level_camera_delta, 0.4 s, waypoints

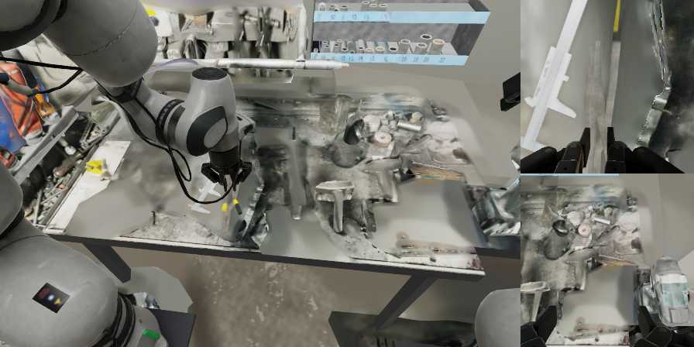R 435 312 404, 6 88 48, 99 1 -13, 89. L -114 647 525, -1 100 0, 100 1 0, 21. Camera 704, -3 75 66, 100 4 0

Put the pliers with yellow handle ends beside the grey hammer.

L559501481500503500479
